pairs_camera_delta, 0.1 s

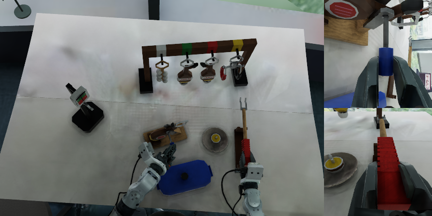R 306 167 1074, 5 -85 52, 100 5 -1, 22. L 37 141 1059, 50 -56 66, 48 -46 -75, 16. Camera 1132, 1 -37 -93

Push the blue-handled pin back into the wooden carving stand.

R: position x=+1 y=+5 z=+3 rotation rx=-0.9 ry=-0.1 rz=+0.3 grip=-22 | L: position x=+5 y=+5 z=-1 rotation rx=-0.1 ry=+0.9 rz=+0.5 grip=-16
